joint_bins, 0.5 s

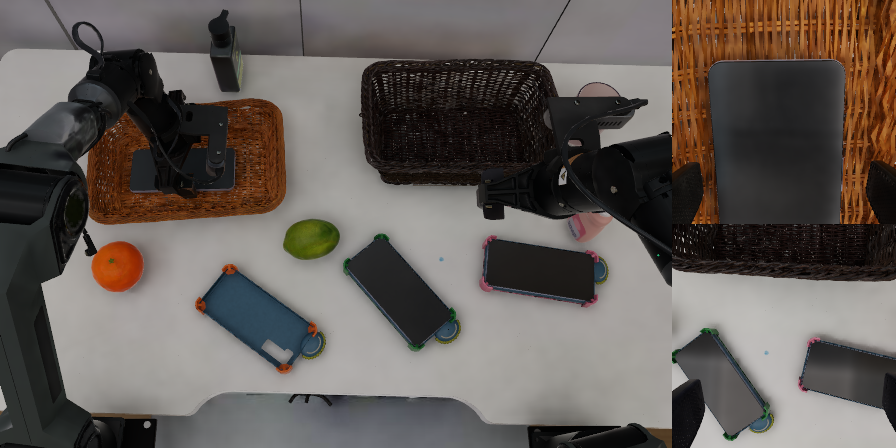R joints 14 77 -62 0 58 10, 296 -227 237, 31 13 -94, 12 -99 -9, 99. L joints -6 130 -92 -11 61 86, 415 223 49, -7 -16 -99, -100 -5 8, 91. Camera 3 1 907, 35 0 -94, 2 -100 1

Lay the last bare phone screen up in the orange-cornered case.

128 128 128 128 128 128 255 126 132 129 128 122 125 236
